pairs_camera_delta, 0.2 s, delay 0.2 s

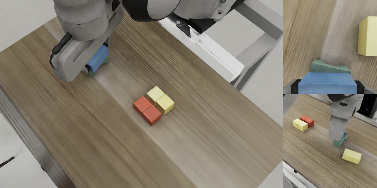R -104 -86 612, 1 44 90, 52 -77 37, 61. Camera 558, -1 -44 -90

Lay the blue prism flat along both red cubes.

position x=+25 y=+7 z=-39 rotation rx=-0.5 ry=-8.0 rz=-15.6 grip=-5
